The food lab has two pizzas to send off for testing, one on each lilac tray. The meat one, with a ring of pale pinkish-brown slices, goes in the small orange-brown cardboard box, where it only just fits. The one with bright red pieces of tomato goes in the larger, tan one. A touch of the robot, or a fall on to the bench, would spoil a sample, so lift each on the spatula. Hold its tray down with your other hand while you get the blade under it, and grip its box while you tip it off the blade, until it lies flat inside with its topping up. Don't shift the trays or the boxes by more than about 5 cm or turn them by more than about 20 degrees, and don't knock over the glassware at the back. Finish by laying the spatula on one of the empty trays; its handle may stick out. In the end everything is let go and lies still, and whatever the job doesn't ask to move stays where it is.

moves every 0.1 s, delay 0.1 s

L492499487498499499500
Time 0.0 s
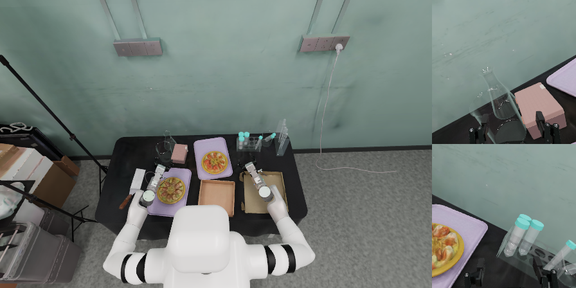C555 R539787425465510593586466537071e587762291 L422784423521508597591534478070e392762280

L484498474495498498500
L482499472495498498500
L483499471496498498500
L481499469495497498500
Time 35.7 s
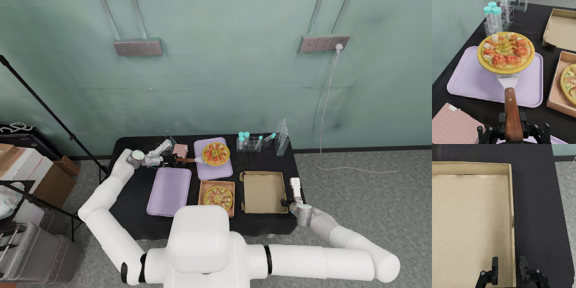C555 R594799362500582557600500500032e619691272 L448775413576556532539500408022e382712319

R505503496
R502502497
hold
hold
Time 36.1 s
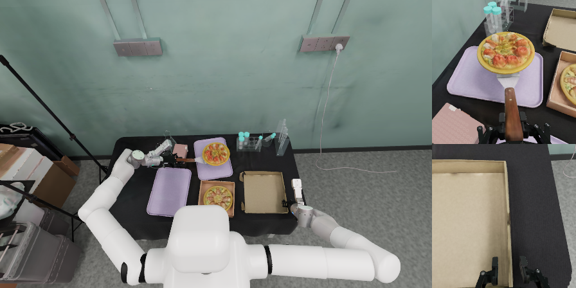C555 R595800361501582557600500498032e619691272 L448775413576556532539500408022e381712318

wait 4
R501511500 L512500492501501499490
R501522501 L525499484501502500490
R499518500 L520500485
R498514499 L520500485500503500490
R500515500 L523501484500503500490
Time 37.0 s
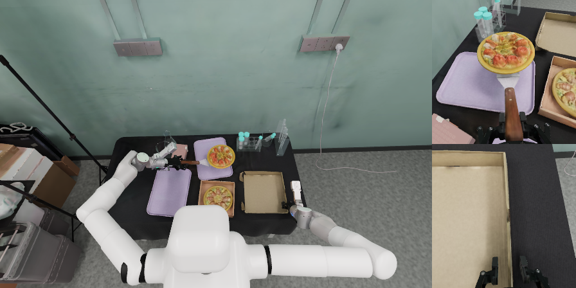C555 R596806362501582558600500499032e620694275 L456774408577556532537501407022e380712317

R500517499 L529501480499504500490
R499509500499500501468 L529501481500504501490
R499503500500500501468 L531500480500504501490
R500500500500500500480 L530500480500504500490
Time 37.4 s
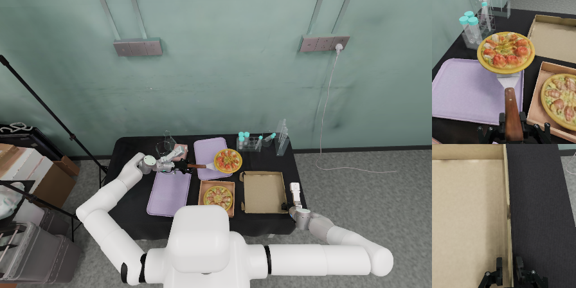C555 R596810361501582557600500499013e620697276 L467774402578556528533501406022e380712317

R500500500500500500495 L530501480500504500490
R499500500500500500495 L531502480500504500490
R500500501500500500495 L531502480500504500490e504508503
L530503480499504500490e505510504
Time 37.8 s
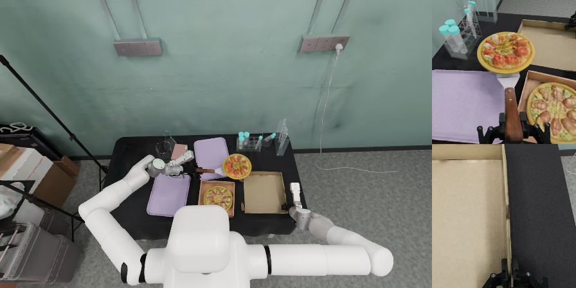C555 R596810361500582557600500499006e620697276 L479774395579556524529501404022e382712319

L531503480500504500490
L531503481500504500490
L531503480500504500490
L531503480500503500490
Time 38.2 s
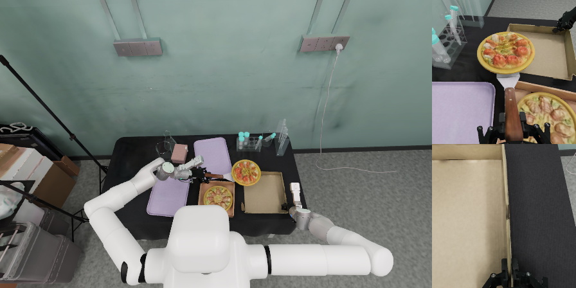C555 R596810361501582557600500499006e620697276 L491775388580557520524501403022e384715321

L530503480500503500490
L530504480500504499490
L529504481500504499490
L525504483499503500490
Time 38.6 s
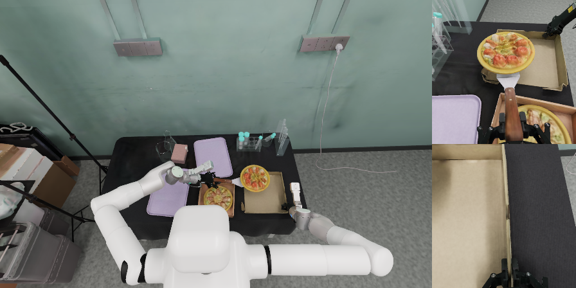C555 R596810361501582557600500499006e620697276 L503776381581556517520501402022e388716324

L519503487
L516503490500502500490
L514502491
L511503493
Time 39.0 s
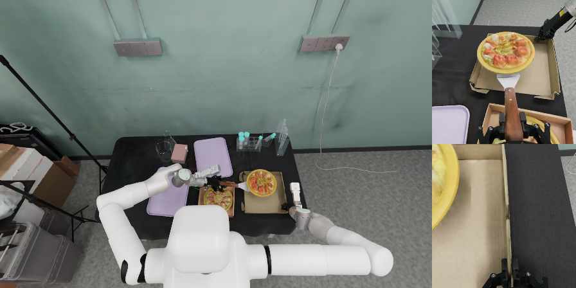C555 R596810361501582557600500499006e620697276 L511777376581556515517501401022e392718327

L509502494500502500490e504508501
L508502495
L507502496
L506502497
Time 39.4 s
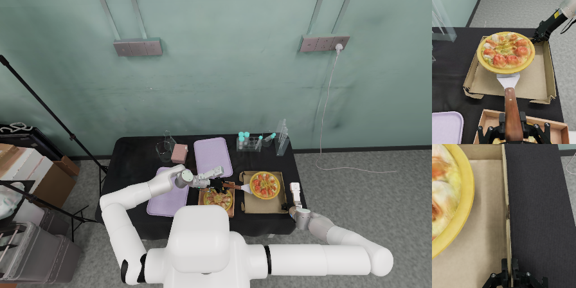C555 R596810361501582557600500499006e620697276 L514777374582556513515500401022e393720327

L507502496
L506501495
L503501497
hold
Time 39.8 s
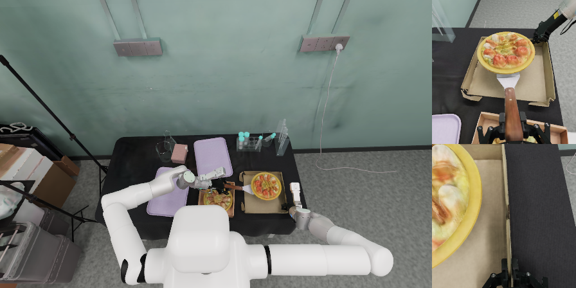C555 R596810361501582557600500499006e620697276 L516778373581557513516500401022e395720328

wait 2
L505504499499501504490
L509506499499502508490
L515498500499502512490
L518493502499501515490
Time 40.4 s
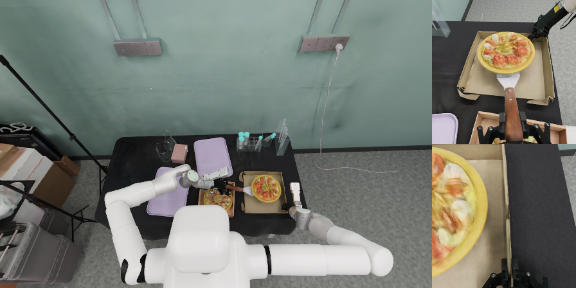C555 R596810361501582557600500499006e620697276 L518779372576564511514499401022e399719331

L520485504500501515490
L519481504500500514490
L503481502500500510490
L487483500500501507490
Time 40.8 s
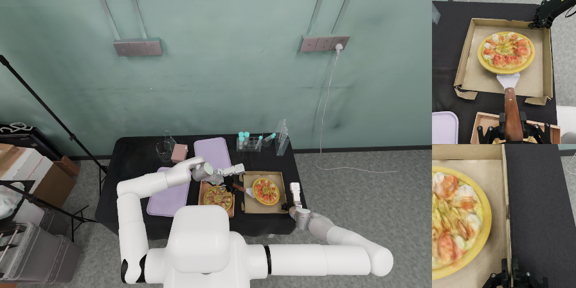C555 R596810361501582557600500499006e620697276 L524774372561579508514500401022e410710337

L475486499500500507490
L473486497500500508490
L475482497499500510490
L478479499499500511490
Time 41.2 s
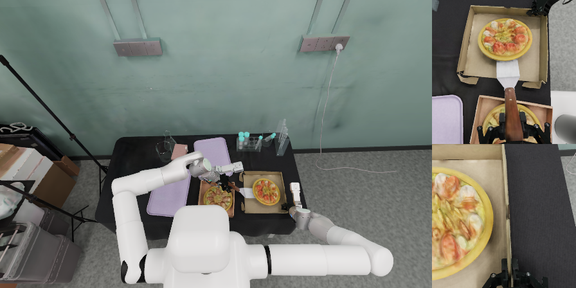C555 R596810361501582557600500499006e620697276 L515769371552585507514499401022e409703337

L485474501500500512490
L490473501499500514490e522453499
L488474501500500509490e512454494
L480476504502500505490
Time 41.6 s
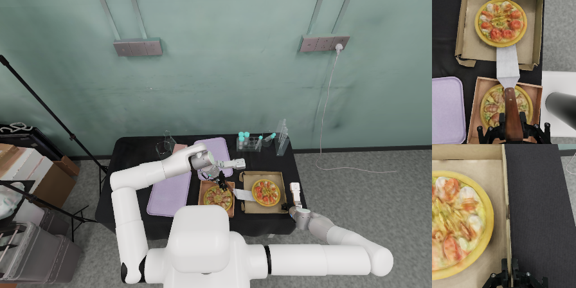C555 R596810361501582557600500499006e620697276 L510759369538593503513498401022e412690337

L479476503
L484474502
L488475502e497470486
L491477502e500468485
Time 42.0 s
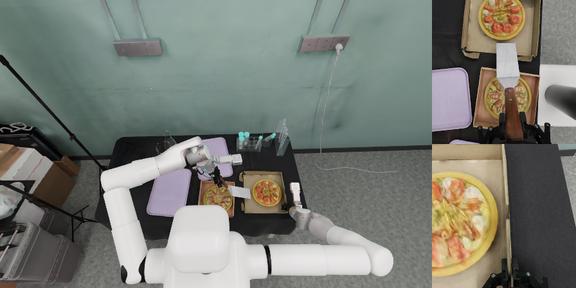C555 R596810361501582557600500499006e620697276 L504748369536593503513498401022e410679333

L493487504
L497496503
L498501501
L498501501
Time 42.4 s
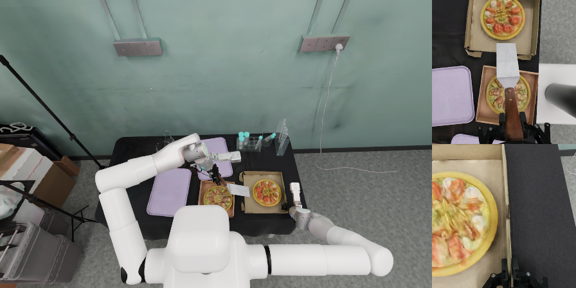C555 R596810361501582557600500499006e620697276 L502744369535593504513499401022e410672330

L498501502
L499501501
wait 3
R500500500500500500514 L487507506502497497490
R501500500500500500509 L476513512503494494490
R501500500500500500506 L471516511502493493490
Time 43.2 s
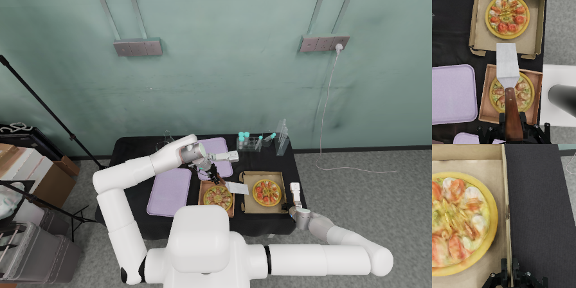C555 R596810361500582557600500499011e620697276 L499745371537592508516502401022e406674328

R502498499 L472518509502493492490e466512486
R502495498 L472520509502493491490e467513484
R501494497 L470521511502493492490
R500496499 L482513506501496496490
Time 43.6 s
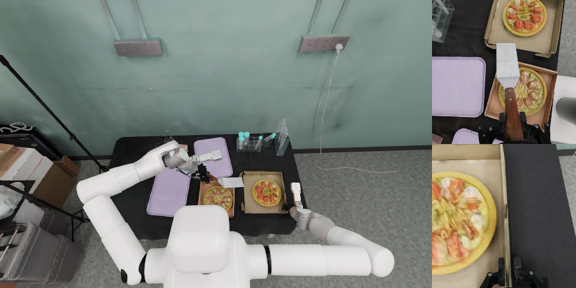C555 R596809361501582557600500498014e620695275 L486753377548586517527504404022e391681322

R500488497 L483515505501495495490
R500480495 L480518509503494492490
R501475495 L472524512502492492490
R501484498 L483516505500495495490
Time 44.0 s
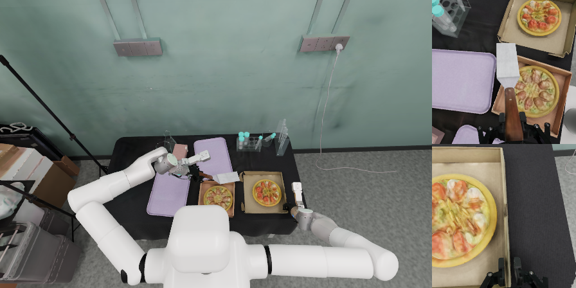C555 R596804359500582557600501498014e619692273 L479758381553581524534505406022e384686318

R500483499501500500509 L484516506501495495490
R498478497500500500509 L482519511503494492490
R499472498500500499506 L475527512502492491490
R500482500 L484518506501495495490
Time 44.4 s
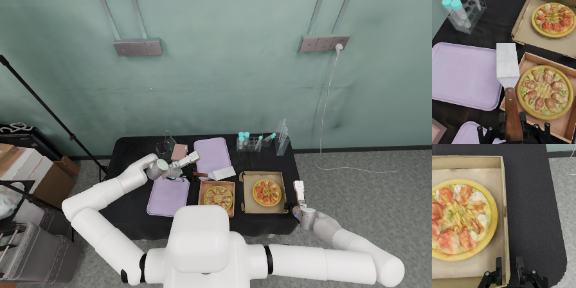C555 R596795357500583556600501498022e618686268 L470766386559574533544505410022e377693312

R500485501501500500512 L485518507501494495490
R499483500501500500512 L484521513503493492490
R499480502501499500508 L477529514503492491490e490525489
R499488501 L480532513502492492490e493525492
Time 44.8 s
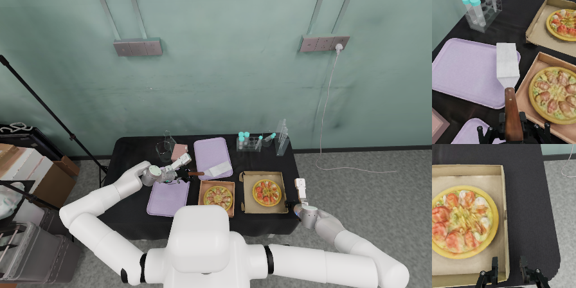C555 R596790357500582557600501499033e617683265 L465773390562567540551504414022e374699309

R501495501 L485532511501493493490
L489527508501495495490
L492523505501496496490
L496520503501498497490
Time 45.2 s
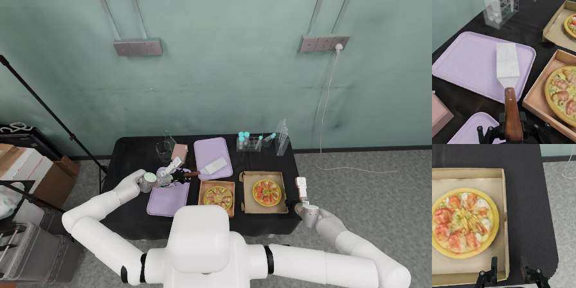C555 R596788358500582557600501499034e616681263 L458784395565559548559502419022e373707308

L497518502
L498514502500499499490
L499510501500498498490
L499507500
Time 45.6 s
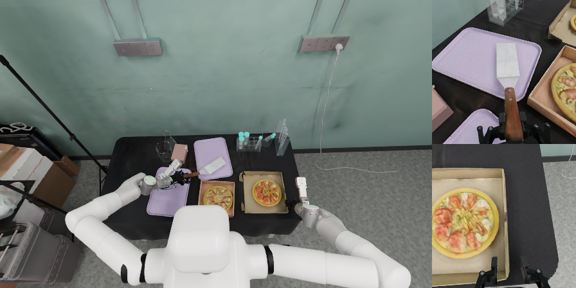C555 R596788358500582557600501499034e616681263 L457790396565558550560501420022e374710309

L500507500
L500507501
L500508500
L500508500
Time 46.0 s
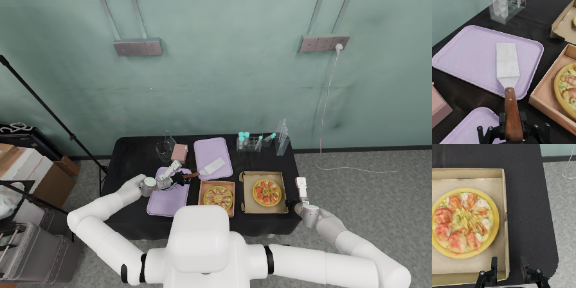C555 R596788358500582557600501499034e616681263 L457792396565557550561501421022e374711309

L501506500
L501503499
Re501504497 L501502499
Re501504497 L500502499
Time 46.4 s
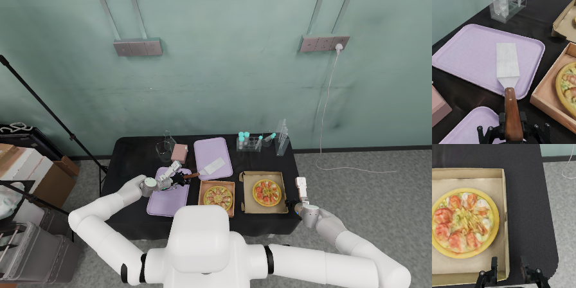C555 R596788357500582557600501499034e616681263 L457794396565557551561501421022e375712310

L500502498
L500502498
hold
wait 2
L500501499500500500520
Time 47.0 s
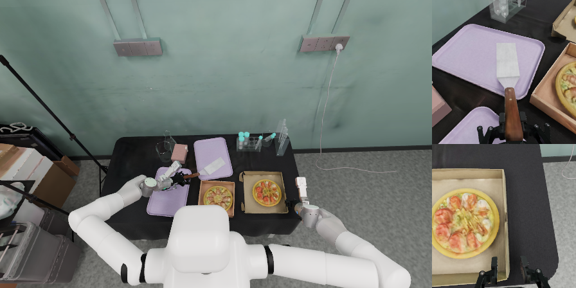C555 R596787358500582557600501499034e616682263 L457794396565557551561501421022e375712310

L500501499500500500520
L500500500500500500517
L501498501
hold
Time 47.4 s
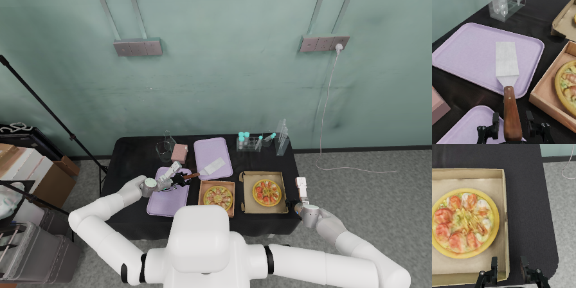C555 R596787358500582557600501499034e616682263 L457795396565557550561500421040e374711309

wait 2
L488484492501500500510
L477470483500500500510
L470463481500499499516
L471461481501499499511
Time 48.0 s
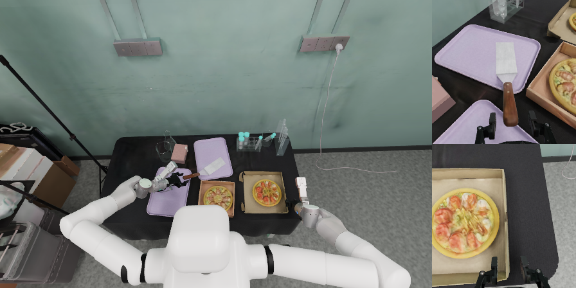C555 R596787358500582557600501499034e616682263 L450785390565557550561500421053e370708302

L483477489501500500506
L495491498
hold
hold
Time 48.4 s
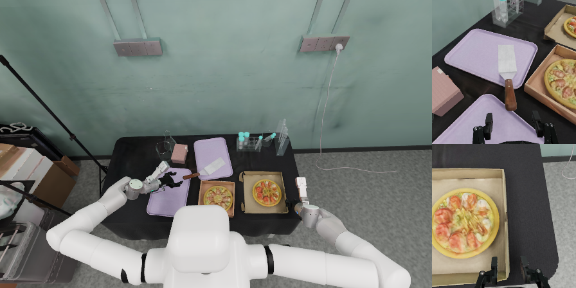C555 R596787358500582557600501499034e616682263 L445779387565556551561501421059e366705294

hold
hold
hold
hold
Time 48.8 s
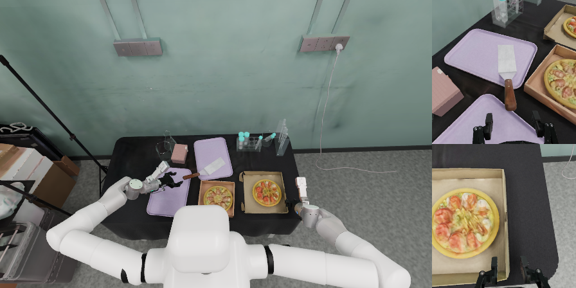C555 R596787358500582557600501499034e616682263 L445779387565557551561501421059e366705294

hold
hold
hold
hold
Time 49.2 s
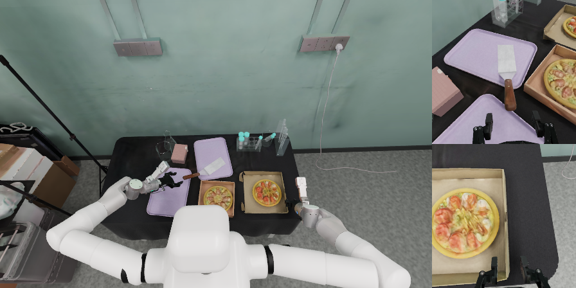C555 R596787358500582557600501499034e616682263 L445779387565557551561501421059e366705294

hold
hold
hold
hold
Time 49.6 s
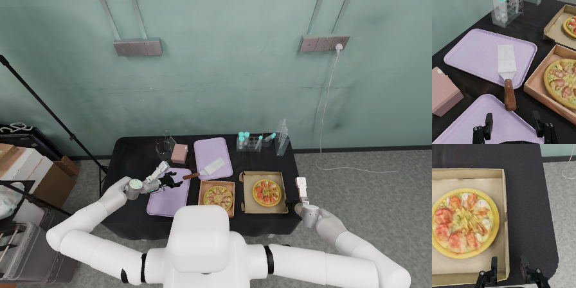C555 R596787358500582557600501499034e616682263 L445779387565557551561501421059e366705294

done
